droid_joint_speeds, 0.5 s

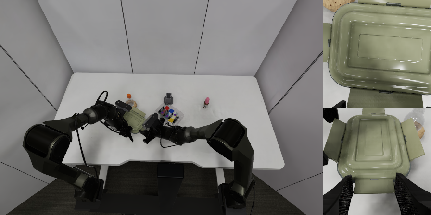R joints 55 112 -50 -11 -24 7, 269 91 86, 42 72 -55, 86 -51 0, 46. L joints -19 86 -45 -1 42 10, 255 199 87, 14 -8 -99, -50 -87 0, 83. Camera -162 -14 910, 56 3 -83, 5 -100 0

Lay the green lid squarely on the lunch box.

[-0.27, -0.12, 0.23, -0.32, -0.15, 0.13, 0.65, -0.25, 0.24, -0.30, 0.07, 0.06, -0.25, 0.28]
